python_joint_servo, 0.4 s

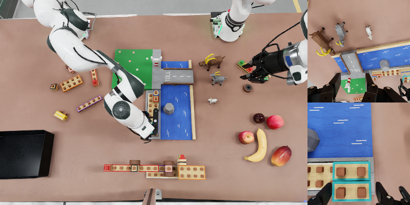R joints 22 72 32 -41 -21 118 -50, 662 -4 72, 2 26 -96, 100 -2 1, 80. L joints -27 -7 25 -118 -24 99 -69, 468 418 333, -21 -43 -88, 95 -30 -8, 49. Camera 855 34 1047, -33 -1 -94, 0 100 -2
right.servo_j([0.379, 1.255, 0.559, -0.709, -0.358, 2.052, -0.867])
right.gripper.move(0.080)
left.servo_j([-0.465, -0.117, 0.436, -2.054, -0.413, 1.730, -1.202])
left.gripper.move(0.049)

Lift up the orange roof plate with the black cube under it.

right.servo_j([0.312, 1.130, 0.578, -0.870, -0.345, 2.056, -0.845])
left.gripper.move(0.048)
